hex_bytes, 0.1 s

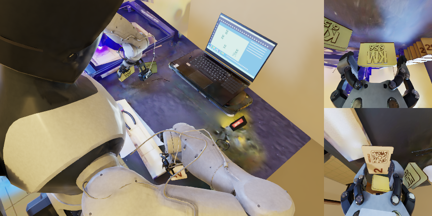R 60 863 322, 0 100 1, 98 0 22, 61. L -190 827 847, -31 91 27, -65 0 -76, 112. Camera 915, 0 81 59, 100 0 0

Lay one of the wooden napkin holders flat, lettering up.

78B88181D8128008969EE800800800800800800304
